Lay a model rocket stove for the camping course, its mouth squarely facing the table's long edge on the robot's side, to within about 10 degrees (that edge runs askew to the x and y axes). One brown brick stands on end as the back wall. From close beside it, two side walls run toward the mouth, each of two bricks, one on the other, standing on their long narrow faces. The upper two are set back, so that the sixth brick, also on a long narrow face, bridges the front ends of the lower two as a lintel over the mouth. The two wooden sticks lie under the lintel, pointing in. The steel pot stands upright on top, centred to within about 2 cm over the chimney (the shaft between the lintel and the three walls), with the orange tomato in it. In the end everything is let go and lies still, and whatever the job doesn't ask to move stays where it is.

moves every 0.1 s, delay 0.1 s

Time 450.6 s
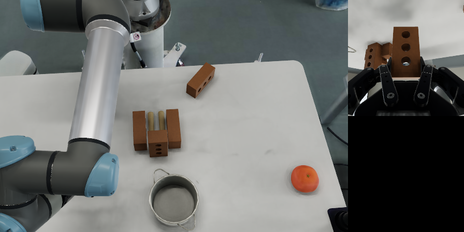C561 R453713330528570565592501460053

hold
hold
hold
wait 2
R500498500
hold
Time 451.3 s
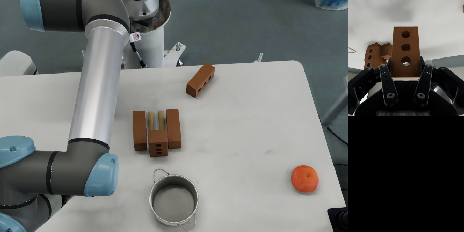C561 R453714330528570565592501460053

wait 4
R500504500
R500508500
R500511500
R500513499
R500513500
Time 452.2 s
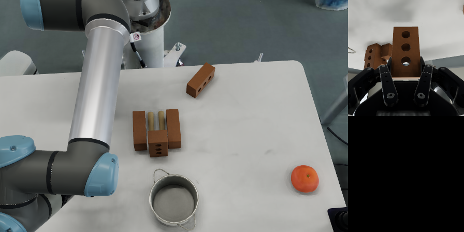C561 R453715330528571565592501460053

R500513500
R500513500
R500513500
R500512500
R500511500
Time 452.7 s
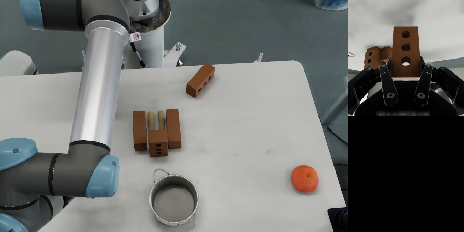C561 R452717330528571565592501460053

R500511500
R500510500
R500509500
R500509500
R500508500
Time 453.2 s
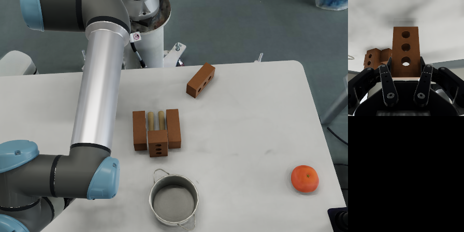C561 R452719330528571565592501460053

R500508500
R500508500
R500508500
R500508501
R500508501
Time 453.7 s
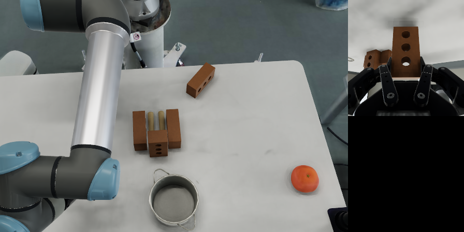C561 R452721330528571565592501460053

R500508501
R500507500
R500507500
R500506500
R500506500
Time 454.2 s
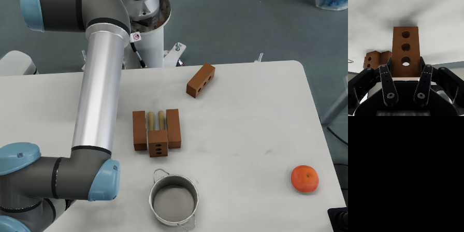C561 R452722330528571565592501460053

R500505500
R500504500
R500504500
R500503500
R500503500
R500502500
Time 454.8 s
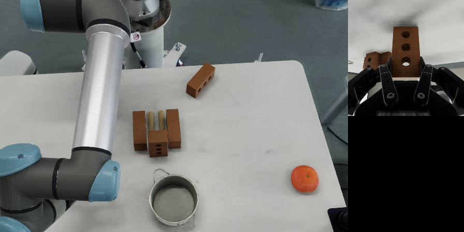C561 R452723330528571565592501460053

hold
hold
hold
R500499500499500500514
R500499500499500500510
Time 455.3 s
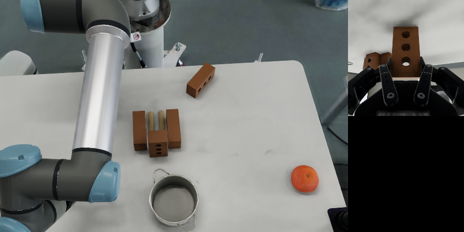C561 R452724330528571565592501460053

R500498500500500500510
R500495500500500500510
R500488500500500500507
R500483500
R500479500
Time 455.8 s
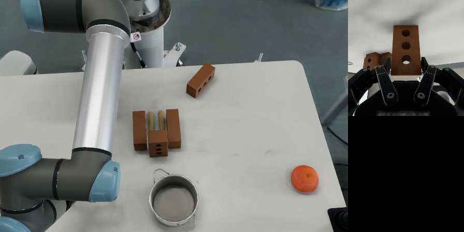C561 R452723330528571565592501460063

R500476500
R500476500
R500476500
R500475500
R500475500
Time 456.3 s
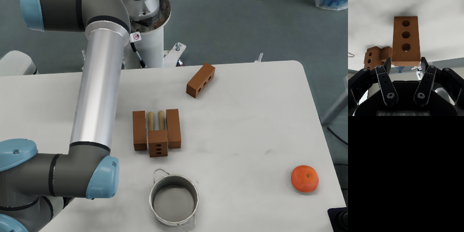C561 R452716330528571565592501460063

R500474500
R500475500
R500482500494496497500
R500488500488491495500
R499494500482487493500
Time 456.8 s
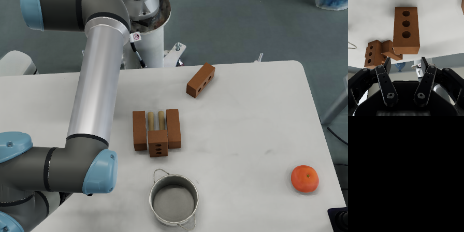C561 R452709330528572564592499461063

R499498500478483491500
R500500500476482491500
R500500500475481490500
R500501500475481490500
R500501500475481490500
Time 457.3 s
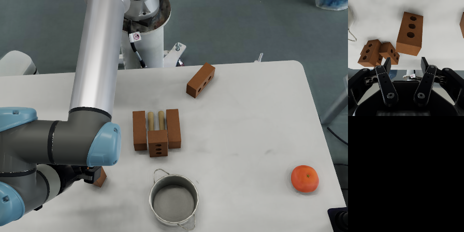C561 R452709330525583550596483480063

R501501500475481490500
R501500499475481491500
R500500499475481490500
R500500499474481490500
R499500499474481490500
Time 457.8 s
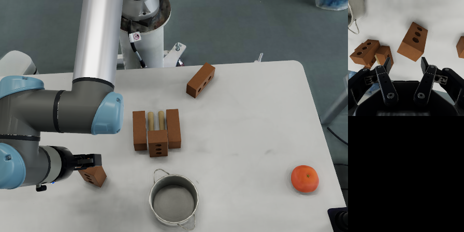C561 R453709329526591532596471506063

R500500500474481490500
R500500500475480491500
R500500500475480491500
R500500499475481491500
R500500499475481490500
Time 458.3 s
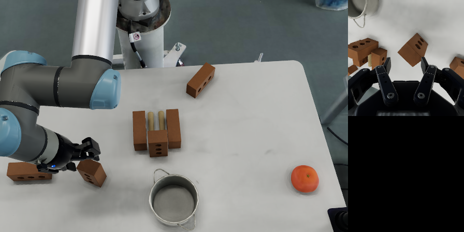C561 R453709329530594513588467533063

R500500499475481490500
R500500499475481490500
R500499500474481490500
R500499500474481490500
R500499500474481490500
